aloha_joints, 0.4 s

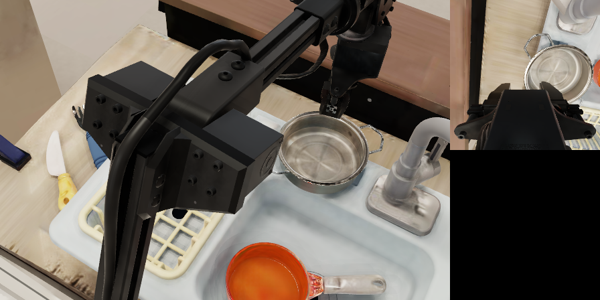R joints -5 23 -13 2 78 73, 392 -32 150, 0 0 -100, -98 -20 0, 38. Camera -21 -126 614, 50 29 -82, 49 -87 0
[-0.082, 0.406, -0.221, 0.034, 1.369, 1.272, 0.68]

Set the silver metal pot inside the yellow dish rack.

[-0.079, 0.444, -0.172, 0.030, 1.301, 1.273, 0.68]
